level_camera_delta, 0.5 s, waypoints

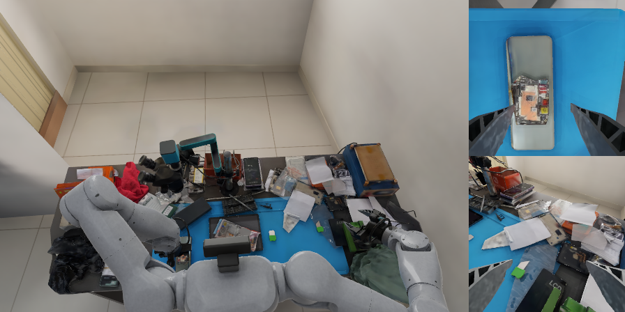R 461 1080 425, -46 58 68, 82 -2 57, 82. L -252 1191 313, 0 100 -1, -100 0 -8, 62. Camera 1244, -1 83 56, 100 1 0

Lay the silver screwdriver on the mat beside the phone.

L400433505502499501521
